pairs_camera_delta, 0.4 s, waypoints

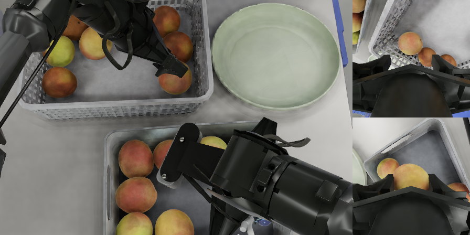R 86 88 657, 9 18 98, -43 89 -12, 50. L -24 -99 768, 49 29 82, -61 -56 56, 79. Camera 726, -2 -47 -88

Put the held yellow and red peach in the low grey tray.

R: position x=+11 y=-11 z=+1 rotation rx=+3.4 ry=+2.1 rz=-1.1 grip=-4 | L: rotation rx=-0.1 ry=+0.1 rz=+0.1 grip=+1
